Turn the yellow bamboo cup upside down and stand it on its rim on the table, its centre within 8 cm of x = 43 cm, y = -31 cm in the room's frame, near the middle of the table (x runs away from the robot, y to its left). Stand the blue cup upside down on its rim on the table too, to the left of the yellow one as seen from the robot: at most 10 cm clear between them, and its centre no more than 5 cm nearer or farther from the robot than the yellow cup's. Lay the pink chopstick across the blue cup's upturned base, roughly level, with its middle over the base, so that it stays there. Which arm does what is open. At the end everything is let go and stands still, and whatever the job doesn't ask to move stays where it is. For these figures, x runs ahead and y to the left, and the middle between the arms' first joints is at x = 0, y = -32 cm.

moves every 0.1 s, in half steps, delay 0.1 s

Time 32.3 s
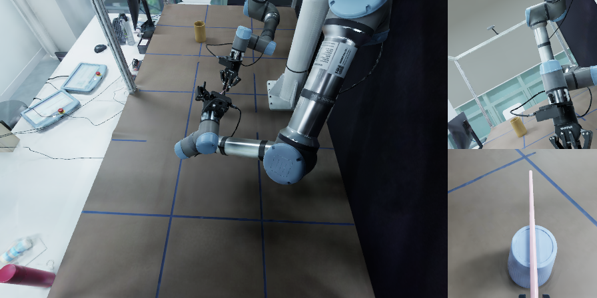C555 R505725511471588463421500561027 L492665450506500600588547495088

hold
hold
hold
hold
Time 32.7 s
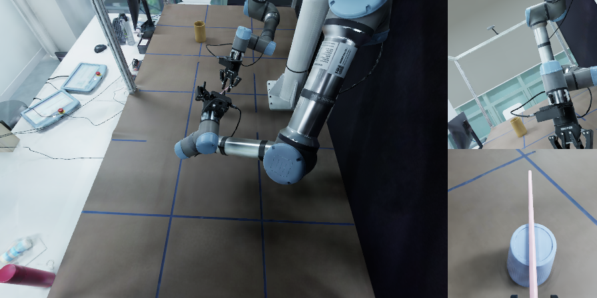C555 R505725512471588463421500561036 L492665450506500600588547495088

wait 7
R500478500
R502460502
R502420510
R501386518502500500500
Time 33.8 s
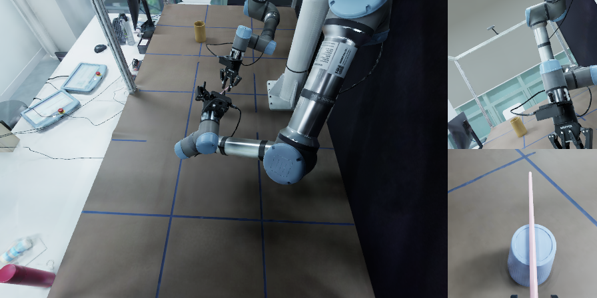C555 R505723512471588463421500561036 L492665450506500600588547495088

R489392569510500500500
R479408615516500499500
R467440660522500497500
R460468692526500497500
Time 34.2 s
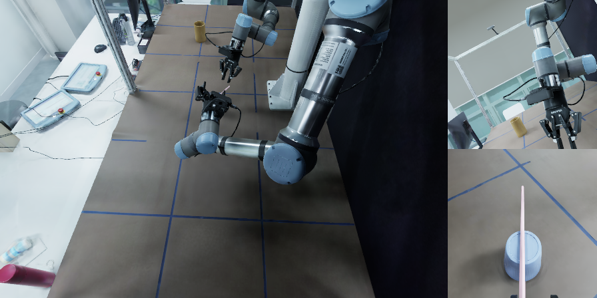C555 R504711518471589466421498561036 L492665450506500600588547495088

R455486708528500495500
R454496716530500495500
R452502720528500493505
R452504722528502493505
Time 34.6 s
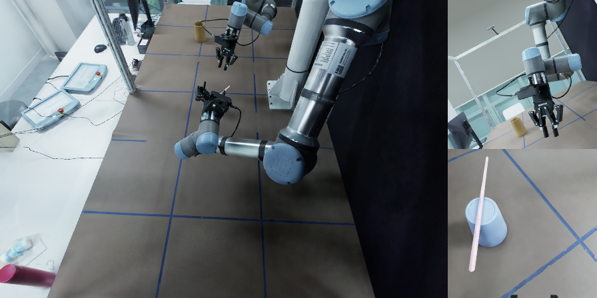C555 R498708545473594477421492560036 L492665450506500600588547495088

R452504722526502491508
R452504722526504491508
R452504722524506489507
R452504720522506489507
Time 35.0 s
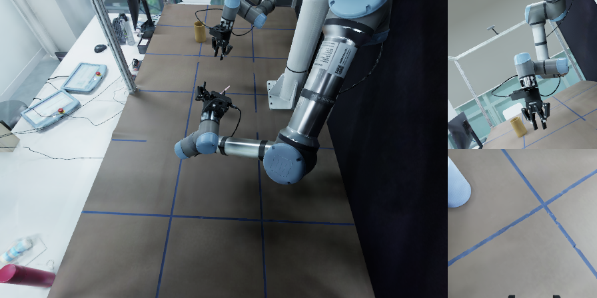C555 R493709568476596486421489560042 L492665450506500600588547495088

R454504720519508487506
R454504720517508487506
R454504720513508485500
R454504722511510485500
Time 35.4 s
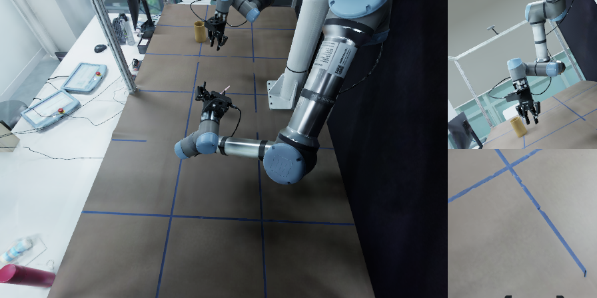C555 R487709597481598496422488562048 L492665450506500600588547495088

R454506722509510486500
R452506722507512486500
R452506722505512486500
R452506720503514486500
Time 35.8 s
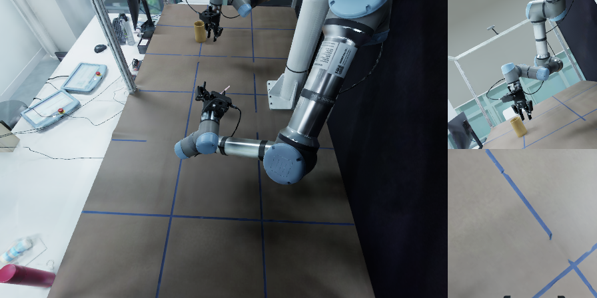C555 R482710620486599500424489564049 L492665450506500600588547495088

R454506720501514486500
R454506720501514486500
R454506720499514486500
R454506720497514486500
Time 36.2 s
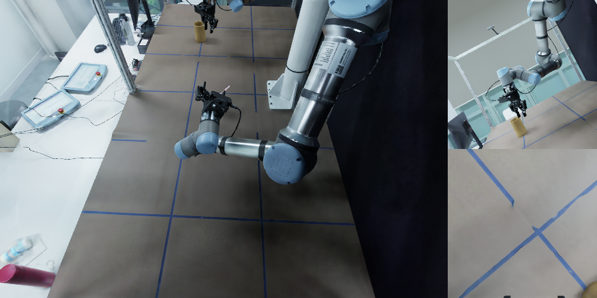C555 R475711650493600502427493569049 L492665450506500600588547495088

R457504704495514488500
R460504690495514488500
R469504652496512490500
R477504619498510492500
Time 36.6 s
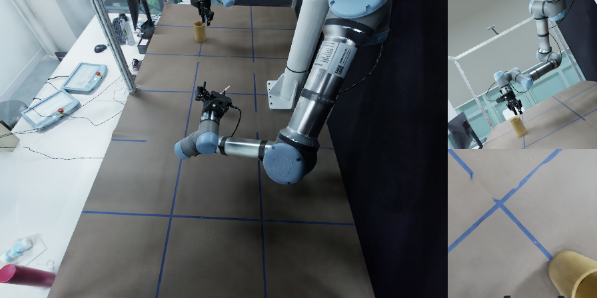C555 R470711671498600501431498572049 L492665450506500600588547495088

R485502579498506494500
R490502548
R495500526
R497500514
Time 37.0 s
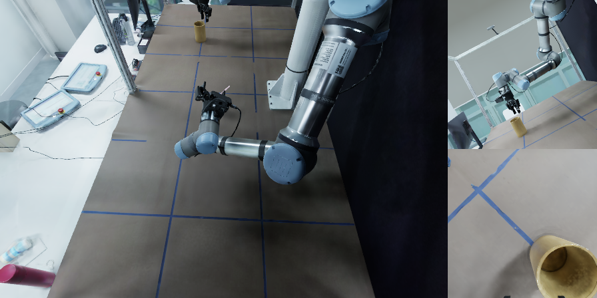C555 R468711682500600500433500574049 L492665450506500600588547495088

R498500508
R498500504
hold
hold
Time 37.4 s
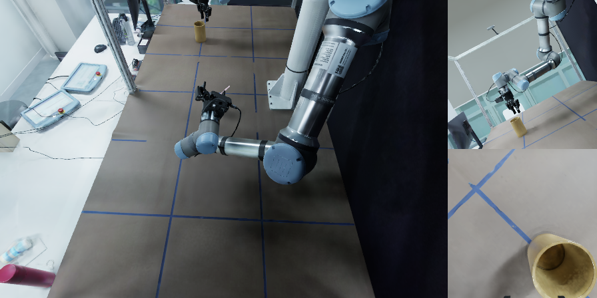C555 R468711683501600500433501574049 L492665450506500600588547495088

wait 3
R490516490500500502495
R479530483500500502495
R471560477500500502486
R469586473500500500486
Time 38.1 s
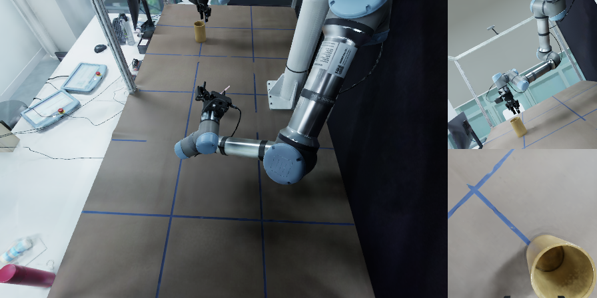C555 R466713682500600500433500574045 L492665450506500600588547495088

R475590479500500500487
R483586485500500500488
R492562490500500500495
R496540494
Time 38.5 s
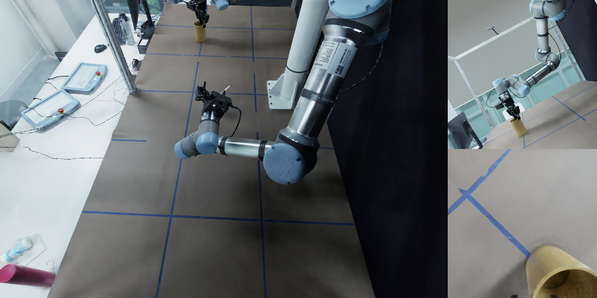C555 R464722680500600500433500575034 L492665450506500600588547495088

R500522496
R500512498
R500506498
hold
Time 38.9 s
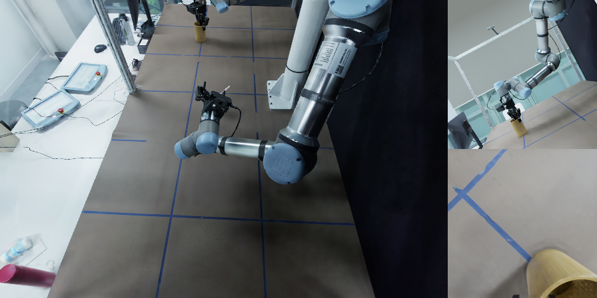C555 R463726680500600500433500575032 L492665450506500600588547495088

hold
hold
hold
hold
R500498500500500500468
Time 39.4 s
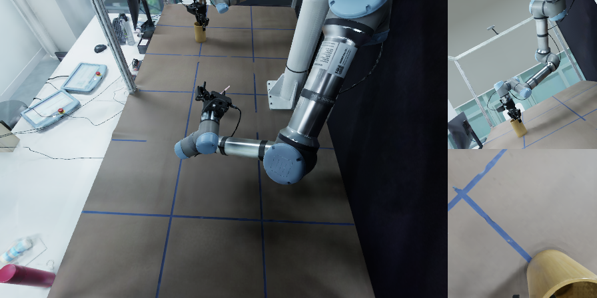C555 R463727680500600500433500575032 L492665450506500600588547495088

R502498498500500500468
R502498498500500500468
hold
R502480498500500500483
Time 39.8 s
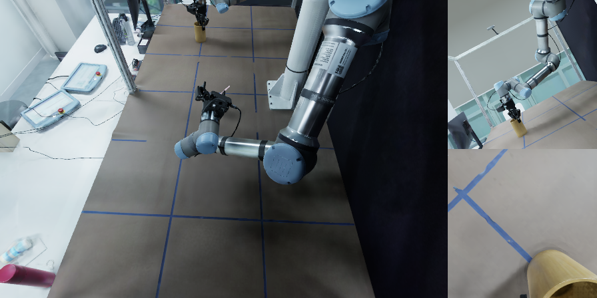C555 R463726679500600500433500574007 L492665450506500600588547495088

R502462500500500500493
R507424484496498504493
R513392469494498508493
R529384425485494519493
